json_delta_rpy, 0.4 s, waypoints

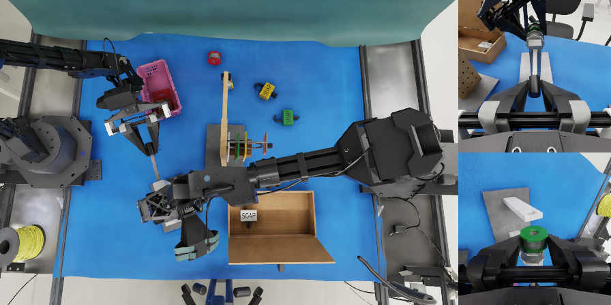R -144 128 117, -20 45 -87, -31 82 49, 37. L -2 178 113, -88 -32 -35, -34 94 -1, 18. Camera -132 -15 771, 19 0 -98, 2 -100 1

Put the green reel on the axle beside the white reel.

{"right": {"position": {"x": -1.5, "y": -1.0, "z": -0.4}, "rotation": {"roll": -0.1, "pitch": 0.1, "yaw": 0.2}, "grip": 0.40}, "left": {"position": {"x": -7.1, "y": -1.8, "z": -0.3}, "rotation": {"roll": 0.0, "pitch": 0.4, "yaw": 0.6}, "grip": 0.21}}
